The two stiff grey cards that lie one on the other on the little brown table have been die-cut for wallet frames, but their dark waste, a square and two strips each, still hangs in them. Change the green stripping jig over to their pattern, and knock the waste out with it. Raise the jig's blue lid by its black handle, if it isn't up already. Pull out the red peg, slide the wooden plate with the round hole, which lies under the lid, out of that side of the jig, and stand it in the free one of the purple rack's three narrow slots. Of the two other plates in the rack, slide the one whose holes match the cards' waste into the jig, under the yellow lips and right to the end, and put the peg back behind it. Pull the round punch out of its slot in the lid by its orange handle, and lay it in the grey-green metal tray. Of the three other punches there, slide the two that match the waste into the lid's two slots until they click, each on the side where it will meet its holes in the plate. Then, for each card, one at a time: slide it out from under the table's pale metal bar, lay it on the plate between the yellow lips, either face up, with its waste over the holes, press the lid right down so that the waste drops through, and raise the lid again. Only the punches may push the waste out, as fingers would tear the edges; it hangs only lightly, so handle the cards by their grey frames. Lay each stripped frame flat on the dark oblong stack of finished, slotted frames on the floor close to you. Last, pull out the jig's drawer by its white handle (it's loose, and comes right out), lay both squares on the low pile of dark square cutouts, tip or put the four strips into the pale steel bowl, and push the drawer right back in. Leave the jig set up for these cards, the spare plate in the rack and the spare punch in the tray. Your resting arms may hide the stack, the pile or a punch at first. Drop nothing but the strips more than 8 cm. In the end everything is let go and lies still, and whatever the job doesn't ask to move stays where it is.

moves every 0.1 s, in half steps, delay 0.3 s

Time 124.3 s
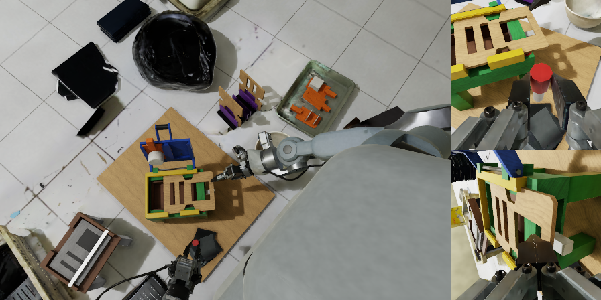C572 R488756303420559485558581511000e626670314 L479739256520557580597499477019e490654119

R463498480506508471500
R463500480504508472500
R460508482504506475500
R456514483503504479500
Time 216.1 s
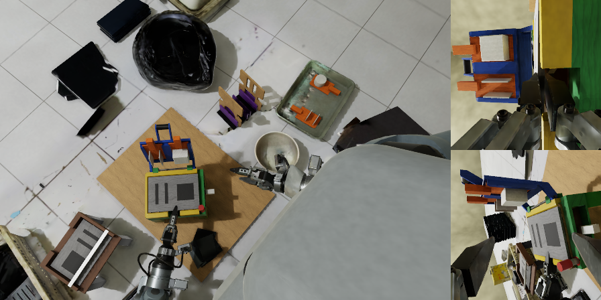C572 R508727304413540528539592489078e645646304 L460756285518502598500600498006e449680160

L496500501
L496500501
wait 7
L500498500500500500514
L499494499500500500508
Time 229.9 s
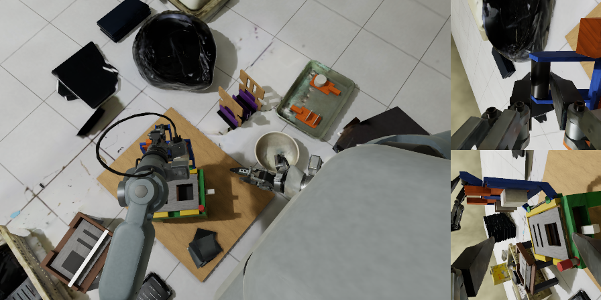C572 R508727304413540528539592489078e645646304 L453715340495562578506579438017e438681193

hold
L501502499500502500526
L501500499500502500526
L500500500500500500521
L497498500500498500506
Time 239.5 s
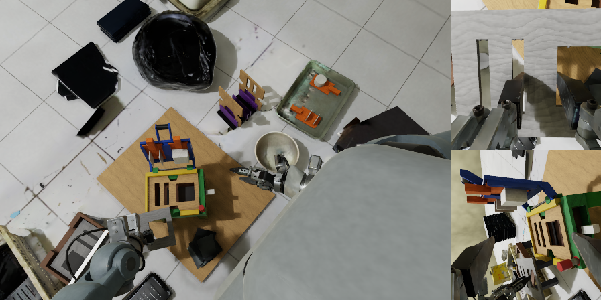C572 R508727304413540528539592489078e645646304 L437748260494595529597498526030e413617176

L494512452500490500490
L487516444500484500490
L487522428499482499490
L491514451499488499490
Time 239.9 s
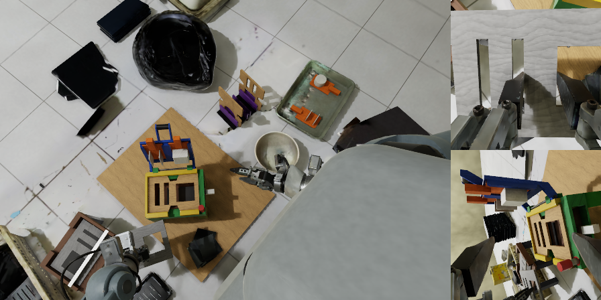C572 R508727304413540528539592489078e645646304 L434750249491595530594498534030e417617164

L493518453500488497490
L487522447501484499490e528512451
L486530427497480500490
L491520454500486500490
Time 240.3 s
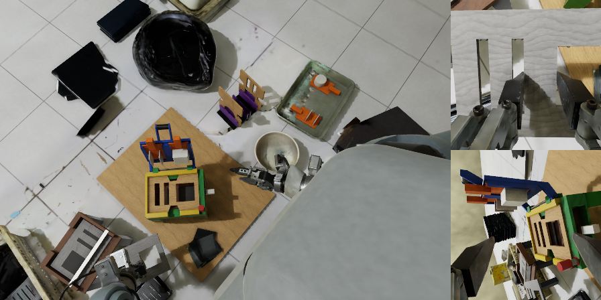C572 R508727304413540528539592489078e645646304 L432754238489595529590497544030e421618155

L488520457500488500490
L486528445499484501490
L484534431497480500490
L491524451497486500490
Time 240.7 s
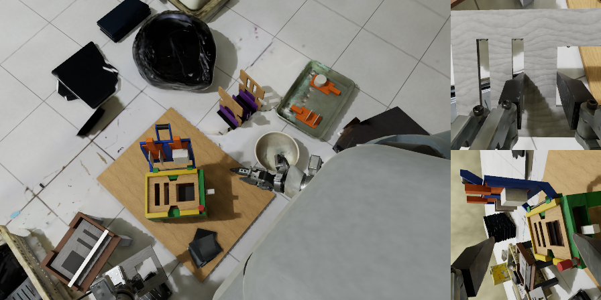C572 R508727304413540528539592489078e645646304 L429758227486595527584497554030e426619147

L488526451497486500490
L486532448499484501490
L485540433497482500490
L493528453497488500490e509508489
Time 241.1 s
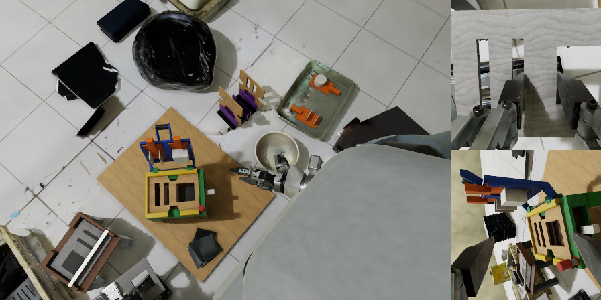C572 R508727304413540528539592489078e645646304 L427764216483595525577497563030e428620144

L490530456496488501490
L486538454499484501490
L488532460499488501490
L493544468497492500490
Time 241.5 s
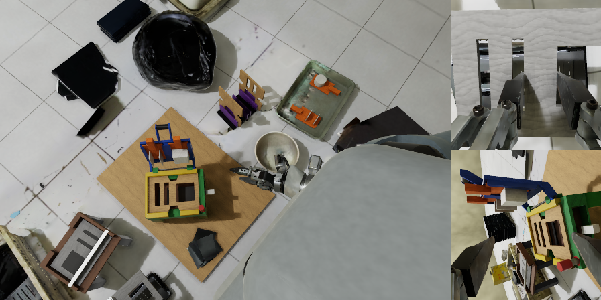C572 R508727304413540528539592489078e645646304 L425771206480596521570499571030e429622144

L497554479499494499490
L495542480
L498536486
L499536496
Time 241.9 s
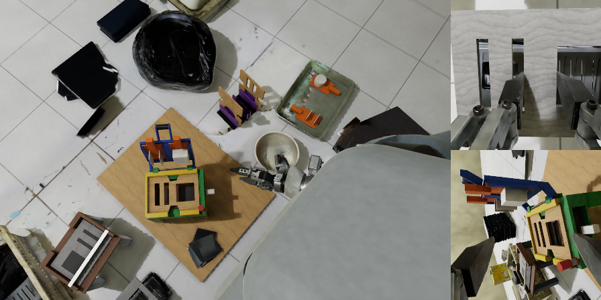C572 R508727304413540528539592489078e645646304 L423780200479596519564499577030e426625148

L501532499
L499526499
L499522501
L499518501e501518504
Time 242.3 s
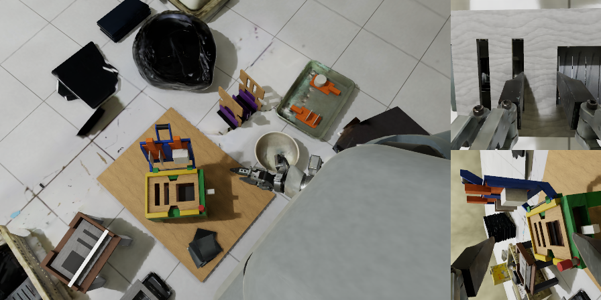C572 R508727304413540528539592489078e645646304 L423787198479596518564500577030e423630154

L497514500e503514500
L499514501
L499514501
L500514503
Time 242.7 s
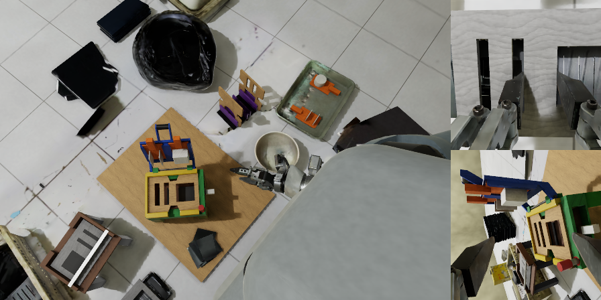C572 R508727304413540528539592489078e645646304 L423791197479596518564500577030e422633156

L499508501
hold
L498498504
L498498504
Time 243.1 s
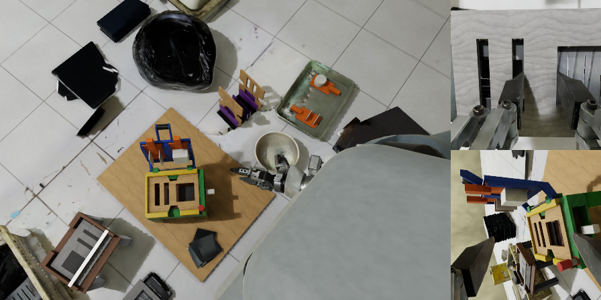C572 R508727304413540528539592489078e645646304 L423793197479596518564500577030e422635158

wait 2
L500500503500498500514
L500500500500498500508
L500500500500500500506
hold
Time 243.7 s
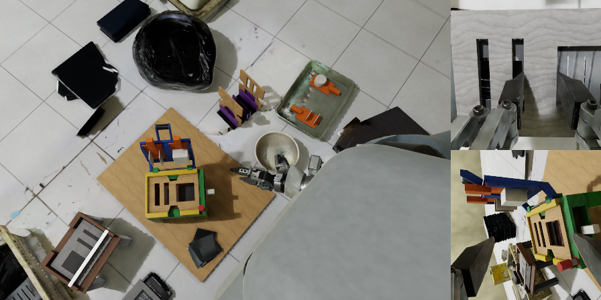C572 R508727304413540528539592489078e645646304 L422793198479596518564500577030e422635158

hold
hold
L501466501
L501432501
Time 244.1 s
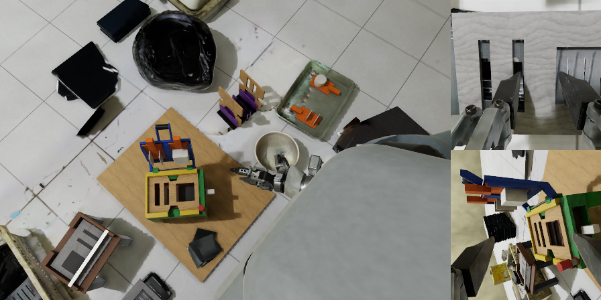C572 R508727304413540528539592489078e645646304 L422793198479596518564500577037e422633156

L492430512500506503500
L487440522498510504500
L470440538496520504492
L458436549493528507492
L446430562494532511494
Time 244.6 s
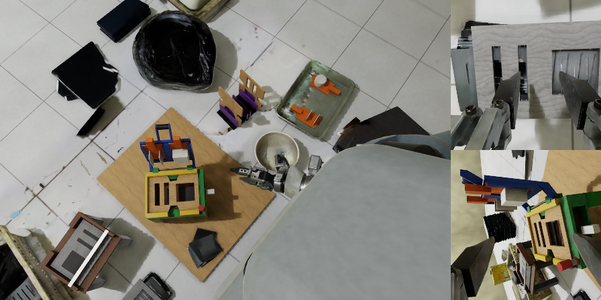C572 R508727304413540528539592489078e645646304 L421781199478596518567502574037e425626149

L445428565494532508500e517486477
L444430564494532508492e515490481
L441432563495532510492
L447440561494534508495
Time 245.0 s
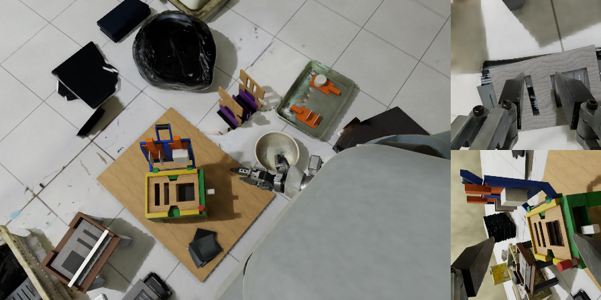C572 R508727304413540528539592489078e645646304 L412767208478596516583510555029e428621145

L444446561492534509500
L444460558492532509492
L446468557494530508492
L463482533495518507495
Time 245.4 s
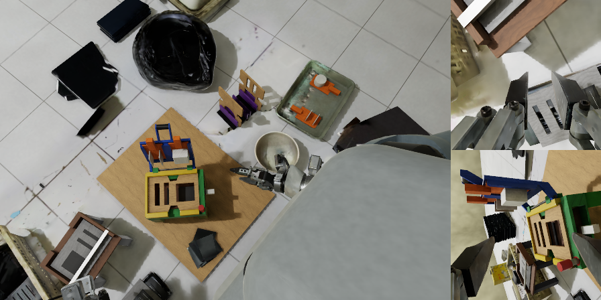C572 R508727304413540528539592489078e645646304 L401755220476596516593518532022e428620145

L461488535495520507500
L457492542493528507500
L463492533495518507500
L464502529494518505494
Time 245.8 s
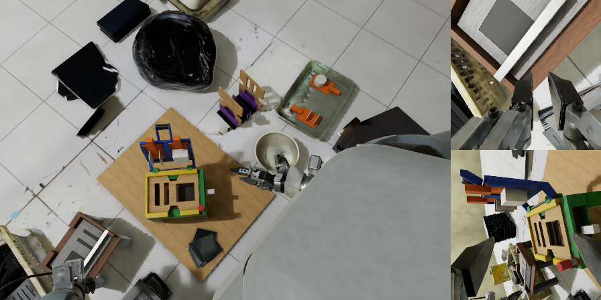C572 R508727304413540528539592489078e645646304 L393751229475595516596523513015e423619151

L458510537490528507494e465480569
L463504533495520507500e473476559
L462510526495520507500
L457522530490526507500
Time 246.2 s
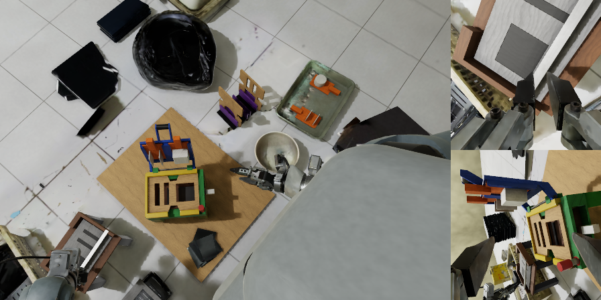C572 R508727304413540528539592489078e645646304 L385751239474595517596527494009e419618160

L464514529493518507500
L466514525494518505492
L466520525493522504492e485494562
L464516529494520505500e485492564
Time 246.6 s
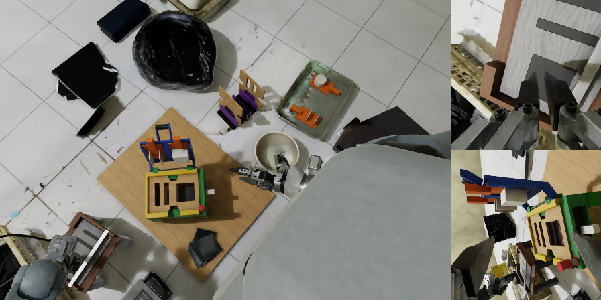C572 R508727304413540528539592489078e645646304 L377753246472594518592532479008e413615174

L475508511496510504500
L480508507496508504500
L481510512496510504500
L484510515497510503500
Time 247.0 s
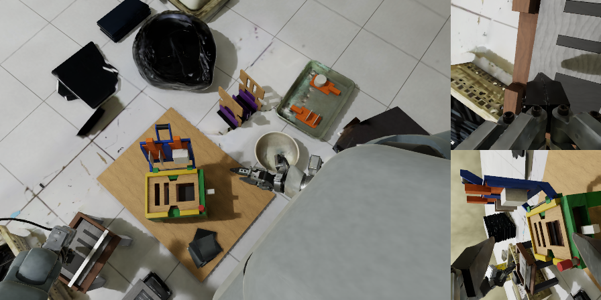C572 R508727304413540528539592489078e645646304 L372756252472594518588533466000e411615183

L485508508497508503500
L487508506497508503500
L491508508499508501500
L490508507499506501500
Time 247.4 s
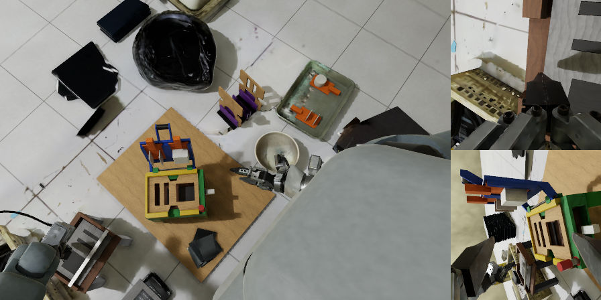C572 R508727304413540528539592489078e645646304 L369757255471594518585534459000e410615188

L488506505496506501500e499496525
L493506504e499494525
L493502501
L496500498
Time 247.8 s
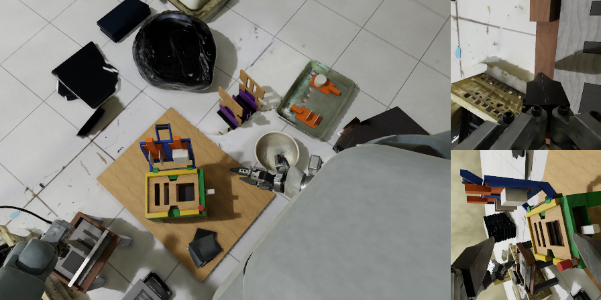C572 R508727304413540528539592489078e645646304 L367758257471594518582534454000e410616191

hold
hold
hold
hold
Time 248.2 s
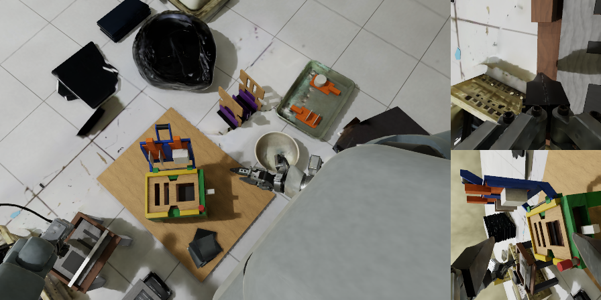C572 R508727304413540528539592489078e645646304 L366759257471594517582534454000e410616194

L501512499
L503524500
L506530497
L504526502503502500500
L513514494
L523506487
L531502483
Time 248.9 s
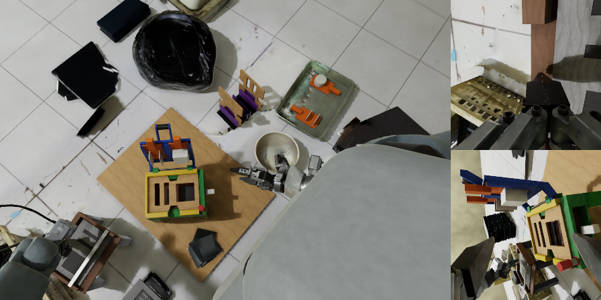C572 R508727304413540528539592489078e645646304 L367763257471594518581534453000e410618195

L531502483
L534504481
L537506478
L537506478
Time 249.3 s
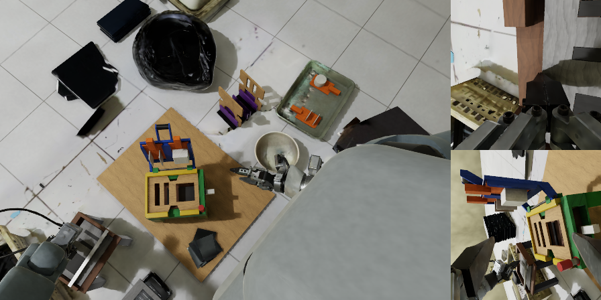C572 R508727304413540528539592489078e645646304 L371763255470593519581536454000e410618192

L537504478
L535506479
L535506479
L524484484500500503514
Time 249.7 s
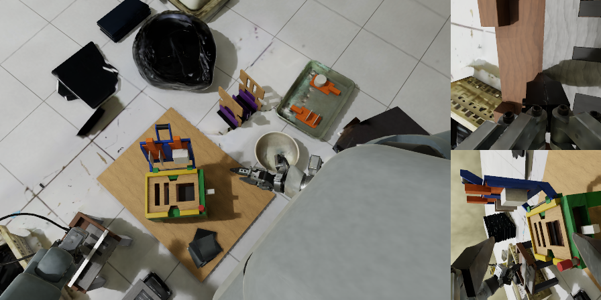C572 R508727304413540528539592489078e645646304 L377763252470593519581536454000e410617189

L515460489503500506506
L514458495508502512500
L519470494512504516500
L545488476516504521506e508506461
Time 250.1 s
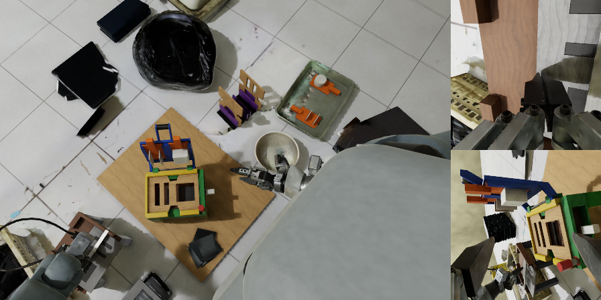C572 R508727304413540528539592489078e645646304 L380760249467593519580538454007e411616184

L556492469518506526507e509520459
L572502460517508525505
L569502463517506525500
L566504463518506526500
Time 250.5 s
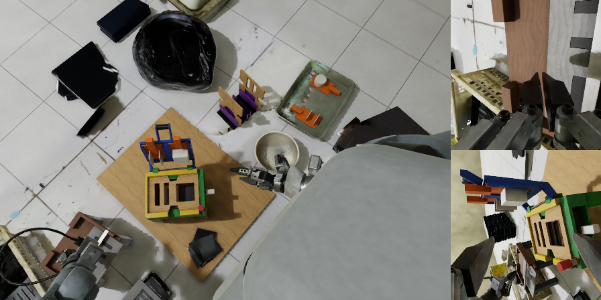C572 R508727304413540528539592489078e645646304 L384753247452581532569558457008e413617175

L564504467518506526500
L560510465518506526507
L556512469520506528507e511582515
L550520466518506526505e518592514
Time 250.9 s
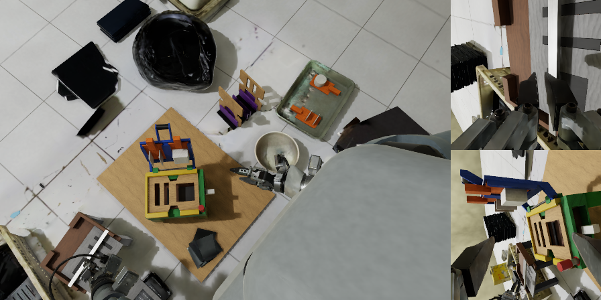C572 R508727304413540528539592489078e645646304 L395751241437563545552578465009e415628170

L547522469520508525500
L539526468521506527509
L537528472520506528509
L520522480509502516506
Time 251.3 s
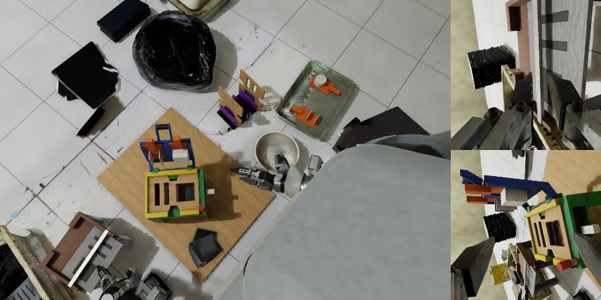C572 R508727304413540528539592489078e645646304 L405752236428540558532592477015e420645170

L503524470509498516500
L506516489517504522500e583566437
L507526475511500515500
L494524478507496510500
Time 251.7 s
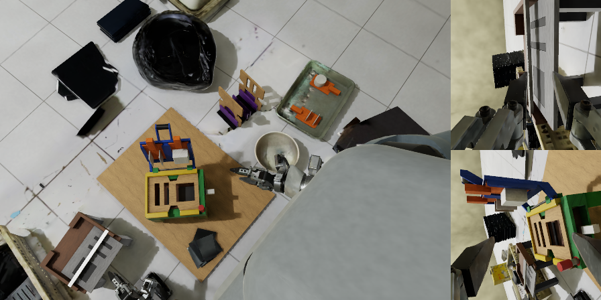C572 R508727304413540528539592489078e645646304 L411754234427520565516598488024e430661163

L492516497508500512500e545536484
L492516497507500510500
L491518490504498507500
L493514495505500509500
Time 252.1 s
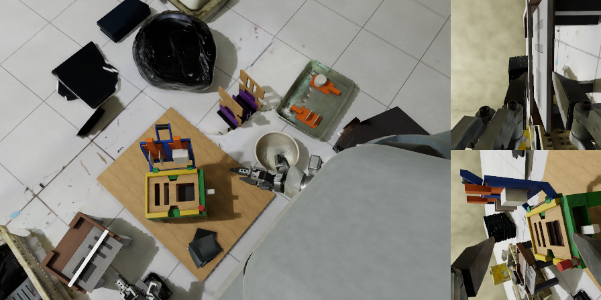C572 R508727304413540528539592489078e645646304 L413758233427508567507600496024e442671157

L495514497507500507500
L492512494504500504500
L495506494
L497500497e512502489
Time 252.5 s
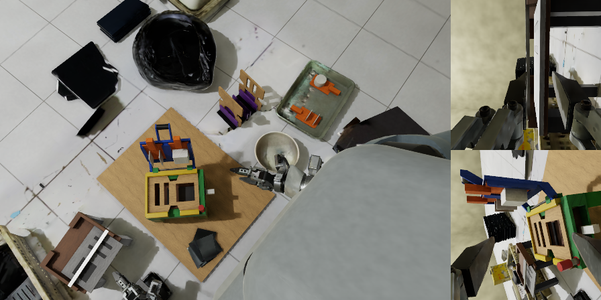C572 R508727304413540528539592489078e645646304 L412762232426501568502600500024e448676156

Le510502491
L496500496
hold
hold
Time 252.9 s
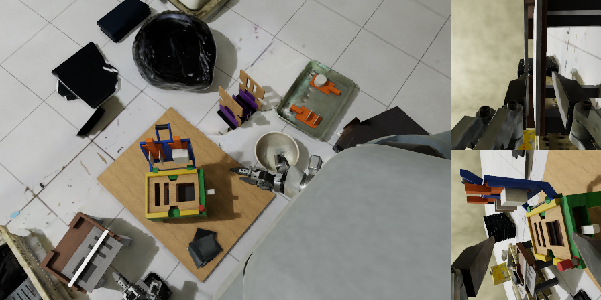C572 R508727304413540528539592489078e645646304 L411762232427500568501600501024e451678156

L484500506499492501500
L474500513499484501500
L476498519501486499500
L482498516501490499500e528512489
L484498509e529510482
